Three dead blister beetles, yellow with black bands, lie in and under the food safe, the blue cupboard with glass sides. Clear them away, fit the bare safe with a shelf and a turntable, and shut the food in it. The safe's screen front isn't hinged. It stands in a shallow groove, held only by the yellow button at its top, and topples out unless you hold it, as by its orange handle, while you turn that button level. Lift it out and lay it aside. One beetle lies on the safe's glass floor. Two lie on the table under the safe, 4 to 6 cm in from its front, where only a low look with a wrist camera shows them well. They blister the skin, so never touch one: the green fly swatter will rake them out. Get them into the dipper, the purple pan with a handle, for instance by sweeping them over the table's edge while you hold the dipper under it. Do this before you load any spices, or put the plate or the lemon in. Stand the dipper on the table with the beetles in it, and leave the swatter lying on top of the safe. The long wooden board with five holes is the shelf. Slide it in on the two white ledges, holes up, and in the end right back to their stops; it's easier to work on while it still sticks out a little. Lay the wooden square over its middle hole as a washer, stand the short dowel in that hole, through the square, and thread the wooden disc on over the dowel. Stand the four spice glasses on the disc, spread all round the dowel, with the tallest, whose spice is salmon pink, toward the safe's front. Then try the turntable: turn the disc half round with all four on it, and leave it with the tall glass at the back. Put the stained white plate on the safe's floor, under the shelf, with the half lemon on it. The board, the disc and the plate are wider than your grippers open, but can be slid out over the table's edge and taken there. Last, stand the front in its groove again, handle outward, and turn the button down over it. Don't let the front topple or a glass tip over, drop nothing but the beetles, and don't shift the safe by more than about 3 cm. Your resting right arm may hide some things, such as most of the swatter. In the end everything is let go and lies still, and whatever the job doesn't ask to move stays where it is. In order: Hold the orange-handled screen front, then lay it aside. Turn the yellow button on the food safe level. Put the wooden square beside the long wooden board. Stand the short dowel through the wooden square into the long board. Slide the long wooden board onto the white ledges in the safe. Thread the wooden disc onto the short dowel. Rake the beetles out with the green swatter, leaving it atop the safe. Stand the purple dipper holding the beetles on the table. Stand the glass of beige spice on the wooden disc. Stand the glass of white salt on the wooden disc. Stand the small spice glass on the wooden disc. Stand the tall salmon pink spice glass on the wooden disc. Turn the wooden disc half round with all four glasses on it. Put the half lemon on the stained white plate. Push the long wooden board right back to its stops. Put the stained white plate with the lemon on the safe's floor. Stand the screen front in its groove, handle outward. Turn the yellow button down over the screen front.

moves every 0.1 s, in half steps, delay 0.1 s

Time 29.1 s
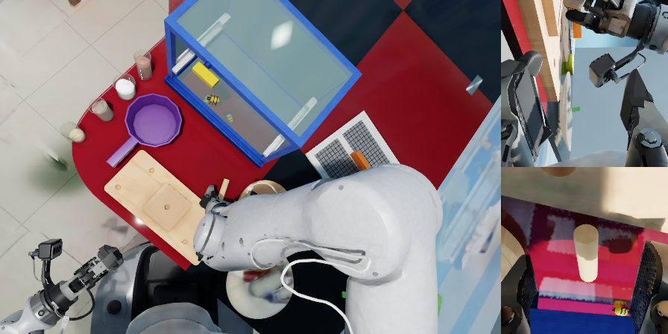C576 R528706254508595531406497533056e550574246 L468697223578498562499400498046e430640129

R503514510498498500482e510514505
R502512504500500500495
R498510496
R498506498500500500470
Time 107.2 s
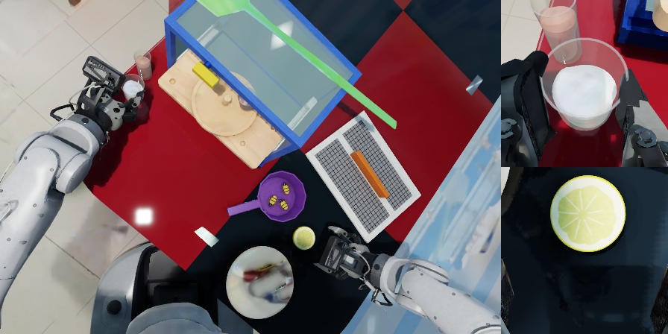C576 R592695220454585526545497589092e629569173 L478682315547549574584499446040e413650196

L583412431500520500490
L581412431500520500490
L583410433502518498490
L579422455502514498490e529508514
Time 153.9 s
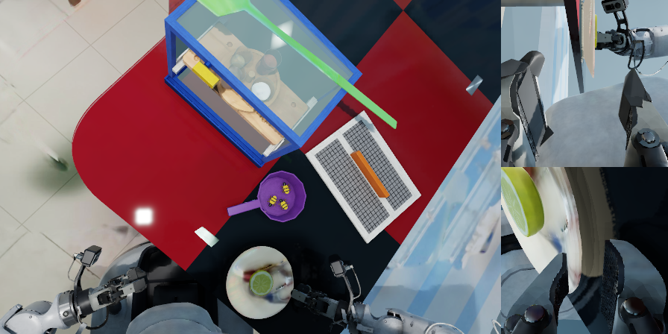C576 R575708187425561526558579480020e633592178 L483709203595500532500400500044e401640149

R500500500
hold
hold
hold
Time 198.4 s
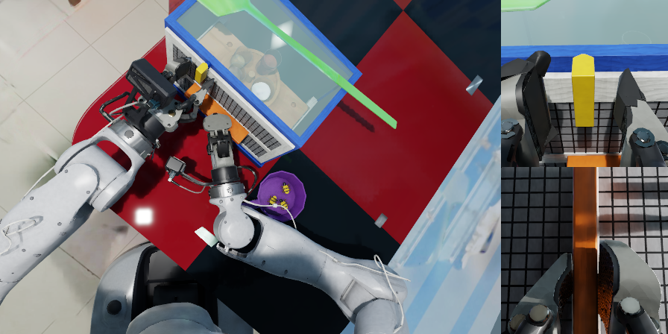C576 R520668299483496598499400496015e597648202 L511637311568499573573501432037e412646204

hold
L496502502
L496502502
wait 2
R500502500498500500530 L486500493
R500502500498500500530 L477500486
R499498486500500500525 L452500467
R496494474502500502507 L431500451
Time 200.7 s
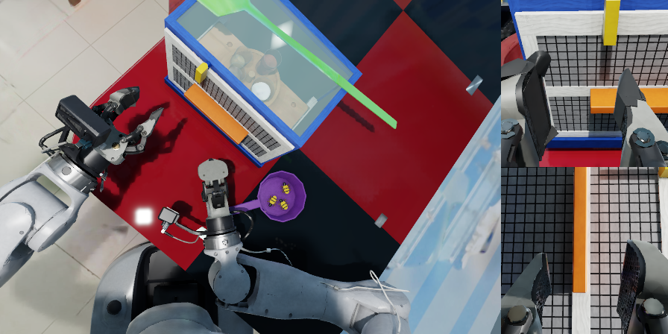C576 R517667273483497598499400497044e600649192 L490637296568499573573501432037e394640186

R498496500
hold
hold
hold
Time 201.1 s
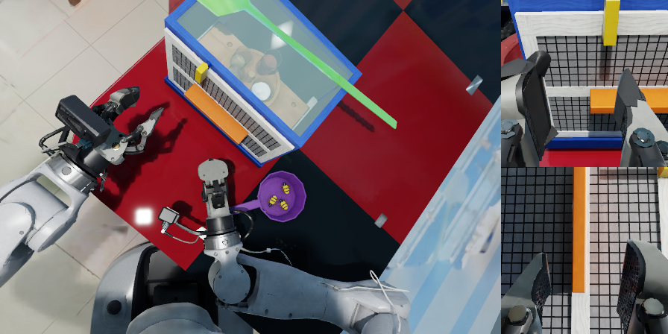C576 R517666273483497598499400497044e600649192 L490637296568499573573501432037e394640186

hold
hold
hold
hold
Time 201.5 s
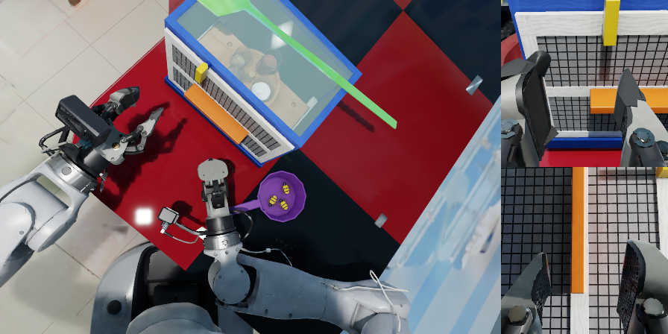C576 R517666273483497598500400497044e600649192 L490637296568499573573501432037e394640186

hold
hold
hold
hold
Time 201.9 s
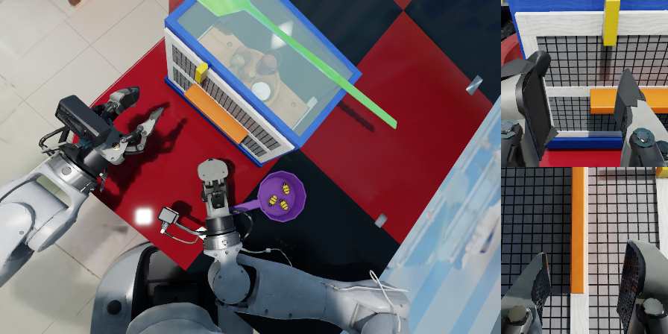C576 R517666273483497598500400497044e600649192 L490637296568499573573501432037e394640186

done
